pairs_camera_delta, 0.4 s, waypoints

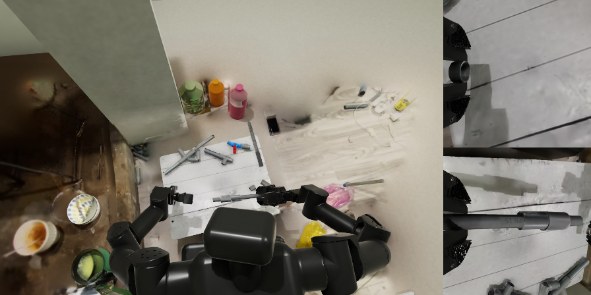R 188 246 1370, -58 15 80, -10 -99 12, 20. L -261 262 1480, 1 16 99, -12 98 -16, 27. Camera 1509, -1 -37 -93

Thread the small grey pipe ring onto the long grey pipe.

R: position x=+0 y=+0 z=+0 rotation rx=-0.1 ry=+0.0 rz=-0.1 grip=-20 | L: position x=+66 y=+2 z=-46 rotation rx=+22.7 ry=-2.9 rz=+1.0 grip=-27
